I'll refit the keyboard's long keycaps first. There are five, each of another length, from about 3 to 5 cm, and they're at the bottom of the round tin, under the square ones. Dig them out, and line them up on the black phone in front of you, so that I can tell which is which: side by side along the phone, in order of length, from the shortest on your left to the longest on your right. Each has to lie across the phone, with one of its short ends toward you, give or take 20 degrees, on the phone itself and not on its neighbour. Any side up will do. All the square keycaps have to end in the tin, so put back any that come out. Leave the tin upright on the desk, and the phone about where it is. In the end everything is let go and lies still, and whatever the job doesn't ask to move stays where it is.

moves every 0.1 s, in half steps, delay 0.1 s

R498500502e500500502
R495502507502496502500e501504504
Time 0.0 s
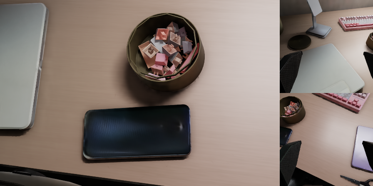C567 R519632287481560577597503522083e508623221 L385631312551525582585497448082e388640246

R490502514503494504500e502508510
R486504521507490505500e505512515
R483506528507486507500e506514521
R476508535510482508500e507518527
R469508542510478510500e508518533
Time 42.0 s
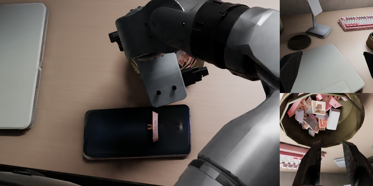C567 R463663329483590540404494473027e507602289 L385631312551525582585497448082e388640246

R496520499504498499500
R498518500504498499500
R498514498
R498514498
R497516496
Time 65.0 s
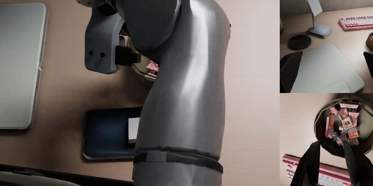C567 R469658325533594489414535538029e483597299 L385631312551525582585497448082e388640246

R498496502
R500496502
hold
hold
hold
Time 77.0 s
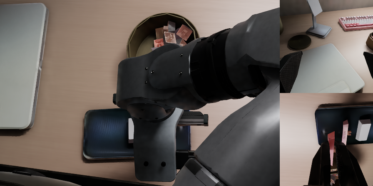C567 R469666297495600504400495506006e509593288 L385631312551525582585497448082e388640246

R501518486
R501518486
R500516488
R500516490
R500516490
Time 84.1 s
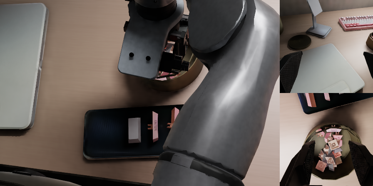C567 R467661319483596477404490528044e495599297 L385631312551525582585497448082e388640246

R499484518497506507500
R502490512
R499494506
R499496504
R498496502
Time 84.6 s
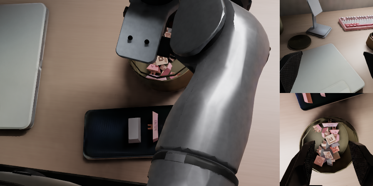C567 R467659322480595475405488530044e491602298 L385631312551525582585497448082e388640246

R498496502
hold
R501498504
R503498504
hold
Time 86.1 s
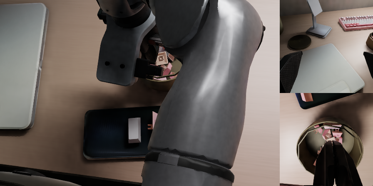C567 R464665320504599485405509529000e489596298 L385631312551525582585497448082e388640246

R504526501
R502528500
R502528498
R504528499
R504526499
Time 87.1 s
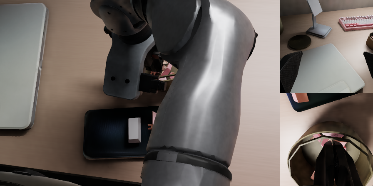C567 R465672320505599487405509530000e487600299 L385631312551525582585497448082e388640246

R520510500500500490500
R522508500500500488500
R524508500500500488500
R522508500500498488500
R525508502502498487500
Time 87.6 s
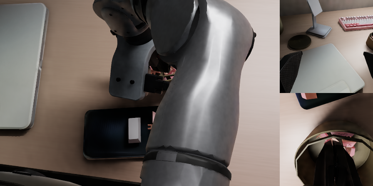C567 R469673320512598486406516530000e487601299 L385631312551525582585497448082e388640246

R525510502501500486500
R516496499500500490500
R512482500501500492500
R506480499
R498476500500500502500
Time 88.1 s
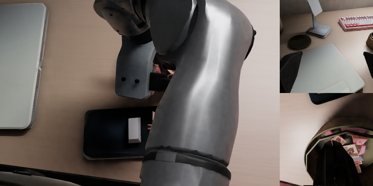C567 R472671320518597487407522530000e487599299 L385631312551525582585497448082e388640246

R494472503499500506500
R492468503497500509500
R492474501497498509500
R491474504496498521540
R491470508494500534540
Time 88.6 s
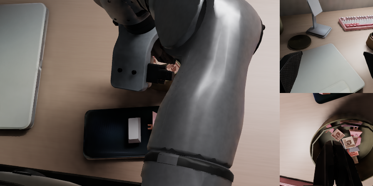C567 R471666320513598485406517529011e490597298 L385631312551525582585497448082e388640246

R486468511492500544534
R483470509492498546514
R482470511492498546500
R484468513492500546500
R490476510496500531500
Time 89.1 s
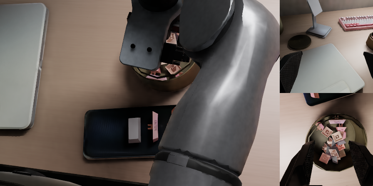C567 R469660322481596478405489530045e493599297 L385631312551525582585497448082e388640246

R495484507501500516500
R498494502
hold
hold
hold
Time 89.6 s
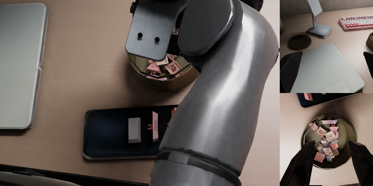C567 R468658323475594477406482530045e493602297 L385631312551525582585497448082e388640246

hold
hold
R500502500495514495471
R500504498488528492471
R497504496484538489483
R499506496481542487500
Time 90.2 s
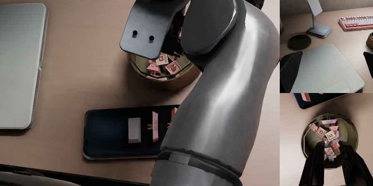C567 R468658323476594476410487542016e493601297 L385631312551525582585497448082e388640246

R500506498483542487500
R502508498483542487500
R502508498483542485500
R502508498483544485500
R501506496485544484500
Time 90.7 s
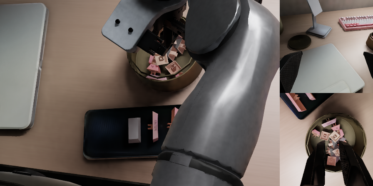C567 R468660323478594473427502568016e494599297 L385631312551525582585497448082e388640246

R499506494485542484500
R501506496485542484500
R502508498485542484500
R499508496485542484500
R499506496485542482500
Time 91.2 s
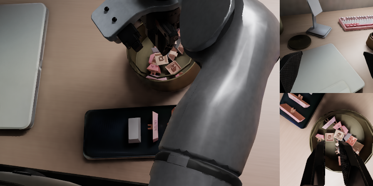C567 R468661323479593471452517586016e493598297 L385631312551525582585497448082e388640246

R501506496485542482500
R503506495485542482500
R504506497485544482500
R504506499487544482500
R504506499487544482500
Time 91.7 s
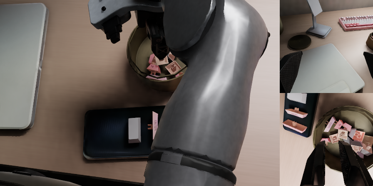C567 R467662322481592467483530594016e489598298 L385631312551525582585497448082e388640246

R506506497486542480500
R506504497488542480500
R506506499488542480500
R506508499489538482500
R506510497491532485500
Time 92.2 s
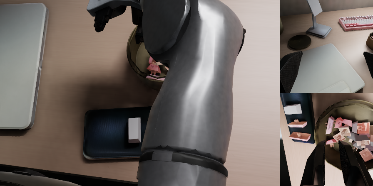C567 R466664322484592464514538591016e484600299 L385631312551525582585497448082e388640246

R509512494492526487500
R507512493494516491500
R507512495497508494500
R507512495
R507514493
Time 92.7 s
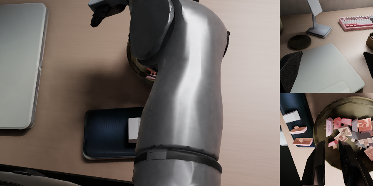C567 R467665321484592463526540588016e482602299 L385631312551525582585497448082e388640246

R505514493
R503514491
R505514493
R503514491
R503514491
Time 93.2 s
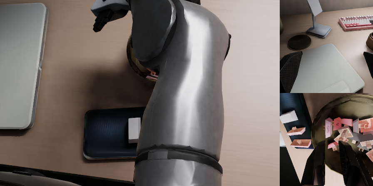C567 R467668320484592464526539588016e482603299 L385631312551525582585497448082e388640246

R501512492
R501510494
R501506496
R503504495
R504504497
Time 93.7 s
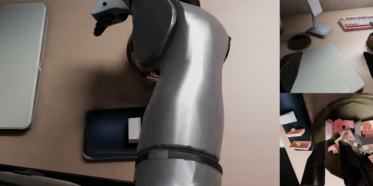C567 R466669320484592464526539588016e482604299 L385631312551525582585497448082e388640246

R503504495
R504502497
R504500497
hold
hold
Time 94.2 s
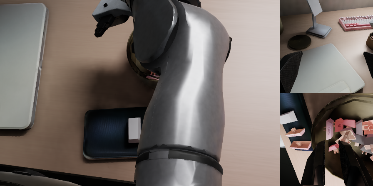C567 R467669319485592463526540588016e482604299 L385631312551525582585497448082e388640246

hold
R501504496501498494500
R501508492504498487500
R498514490503498485500
R494518489502498489500
R497522492
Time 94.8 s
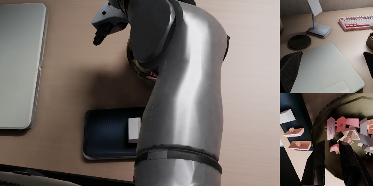C567 R467671318491593464528537589016e481604299 L385631312551525582585497448082e388640246

R498524490
R496520491
R497516494
R497510496
R495504497
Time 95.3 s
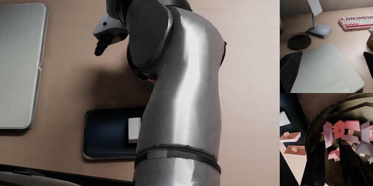C567 R467675316492593464529536589016e481606299 L385631312551525582585497448082e388640246

R498502498
R496502499
R496500499500500502484
R498500498500500502484
R498500498500500502495
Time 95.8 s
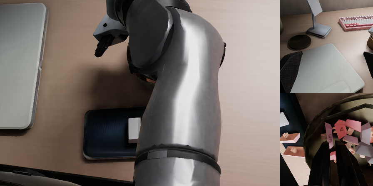C567 R467675316492593465529536589007e481606299 L385631312551525582585497448082e388640246

R496500501500500500495
R496500501500500500495
R501492504
R503482506
R504474511
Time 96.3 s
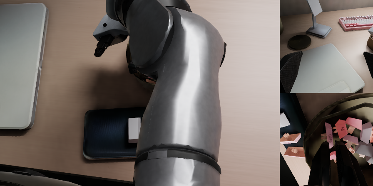C567 R466674316492593464529537588007e481606299 L385631312551525582585497448082e388640246

R508472519
R510474521
R512472522508494499495
R508468519514488497495
R504470513514486499495
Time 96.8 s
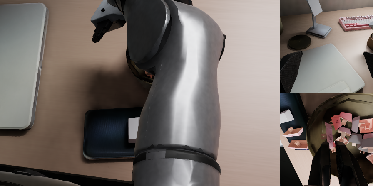C567 R468668320492594467527534590007e482602299 L385631312551525582585497448082e388640246

R500472510518484499495
R500470512524480500495
R497474509522482500495
R496476509522478500495
R495476515524476498495
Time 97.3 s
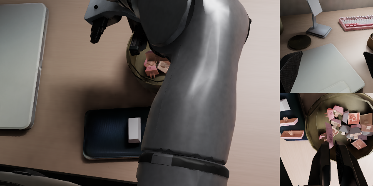C567 R469663322497598481515519597007e487593299 L385631312551525582585497448082e388640246

R497476517522480498495
R500476520522480496495
R500474524526478495495
R500478522524478496495
R498486513514486499495
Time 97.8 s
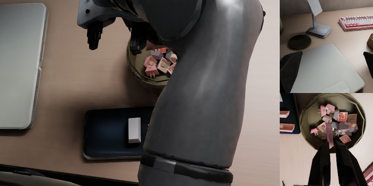C567 R469658326501600497500503600007e489588297 L385631312551525582585497448082e388640246

R496492509506494501495
R496494509
R496494509
R497494507
R497494507
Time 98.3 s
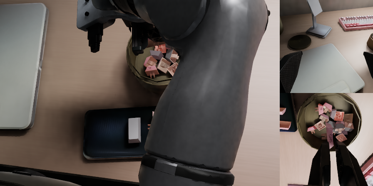C567 R469658326501600498498502600007e490587297 L385631312551525582585497448082e388640246

R497494505
R499496504
hold
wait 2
R492502491502486500495
R487502482502474500495
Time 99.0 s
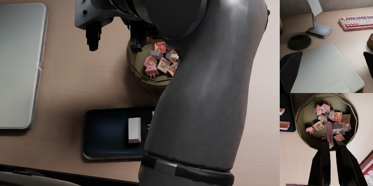C567 R469657327501600500497500600007e490587297 L385631312551525582585497448082e388640246

R484504479500472500495
R484506477500470498495
R485506474502466498495
R488506478502470498495
R486506476500470498495
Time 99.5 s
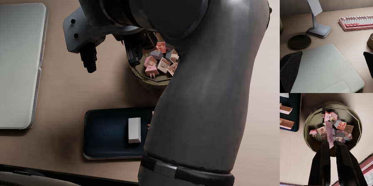C567 R464657322501600502473498596006e490585297 L385631312551525582585497448082e388640246

R485508474501468496495
R486506478502472498495
R486508476500470498495
R483508475499466496495
R487506476501470496495
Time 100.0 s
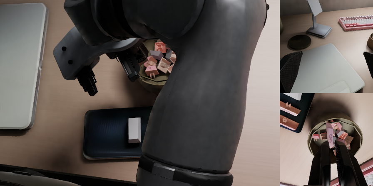C567 R461658319502600504452497588006e489584296 L385631312551525582585497448082e388640246

R487508474501470496495
R485508472499468496495
R488508478499472496495
R487508476500470498495
R487508472499466496495
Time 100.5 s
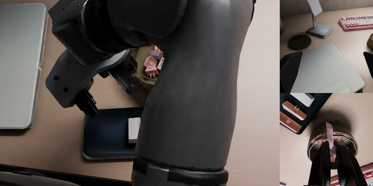C567 R457658315502600506434497575006e487582297 L385631312551525582585497448082e388640246

R487508474499470496495
R487510474499470496495
R487512474501468496495
R489512475499472496495
R489514475499472496495
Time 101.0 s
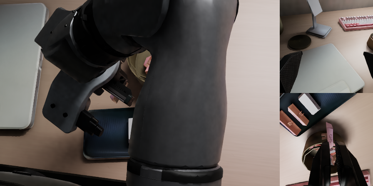C567 R453659310503600508418497557006e484582297 L385631312551525582585497448082e388640246

R487516474499468494495
R489514475499472494495
R492516477501470496495
R492520477501468496495
R492518479499472494495
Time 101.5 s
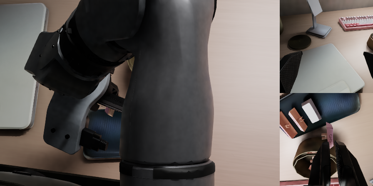C567 R450661306503599511407499537006e480582297 L385631312551525582585497448082e388640246

R494518481499474494495
R494518481499474494495
R494520479499474494495
R499514484499482496495
R502516487499488496495
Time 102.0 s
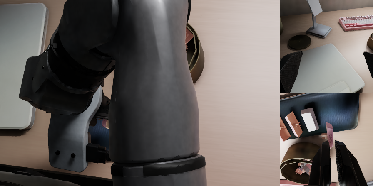C567 R447664303503599512402501519006e475584298 L385631312551525582585497448082e388640246

R504518487497492496495
R502522487497492496495
R504522489497494496495
R504520489497494496495
R504518489
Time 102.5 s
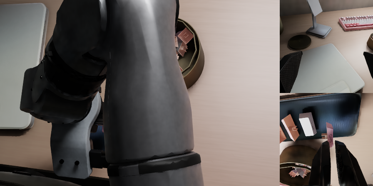C567 R446667302504599513401502513006e473585298 L385631312551525582585497448082e388640246

R504518491
R507518493
R507518493
R507518493
R507518493
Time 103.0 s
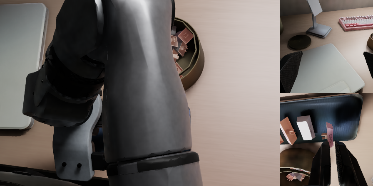C567 R446669301504599512401502512006e472587298 L385631312551525582585497448082e388640246

R507518493
R507518493
R507514493
R509514494
R509516492
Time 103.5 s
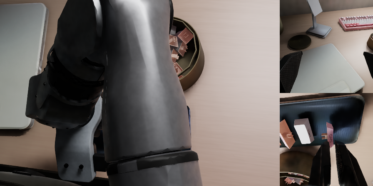C567 R446671302504599513401502512006e472589298 L385631312551525582585497448082e388640246

R507518493
R507514493
R507510493
R508508490
R508508490
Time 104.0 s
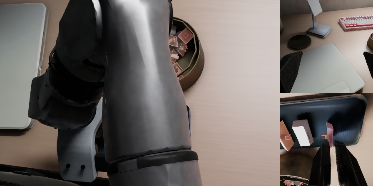C567 R446672302504599513401502512006e472590298 L385631312551525582585497448082e388640246

R508508490
R506508491
R505506493
R503504495
R503504495
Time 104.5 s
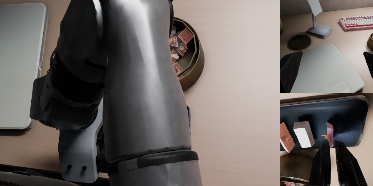C567 R446673301504599512401503513006e472590299 L385631312551525582585497448082e388640246

R503504495
R503504495
R501502496
hold
hold
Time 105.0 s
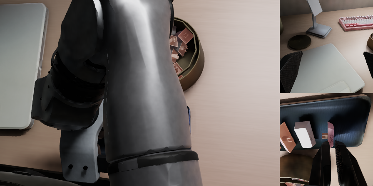C567 R447673301505599513401503513006e472591299 L385631312551525582585497448082e388640246

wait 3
R500500498500498500514
R500500498500498500508
hold
R500496510
R499498508
R499498506
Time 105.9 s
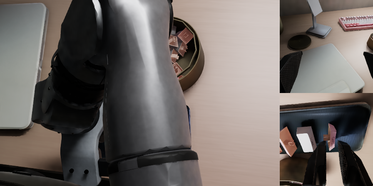C567 R447674300505599511401504512014e472590299 L385631312551525582585497448082e388640246

R499498506
R498486502
R498474500
R497476496
R504478497500502502500
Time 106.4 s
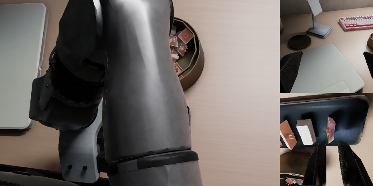C567 R446670301504599513401503511014e472588298 L385631312551525582585497448082e388640246

R509476503502502502500
R512472508504500501500
R512474508504500501500
R514478512506500501500
R517484513506500501500
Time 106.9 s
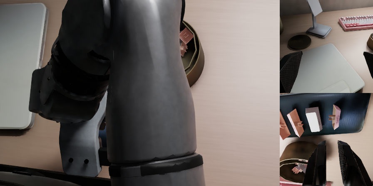C567 R449665303504599517401502513014e475583297 L385631312551525582585497448082e388640246

R519486517508498501500
R522486520510498500500
R520488519510498500500
R522488520508500501500
R522488522508500501500
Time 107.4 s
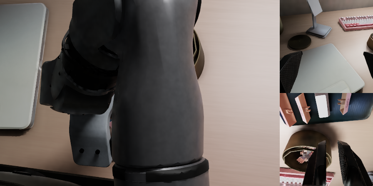C567 R453662307503597523401500512014e479580296 L385631312551525582585497448082e388640246

R524488522510500498500
R522490520510498498500
R522490518508498499500
R520490521508500501500
R519492517506500501500
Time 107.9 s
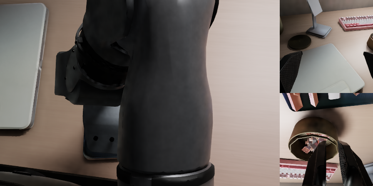C567 R458659312503595530401499512014e482577295 L385631312551525582585497448082e388640246

R517492515506498499500
R517492515506498499500
R515494514506498499500
R514494512
R512494510506500499500
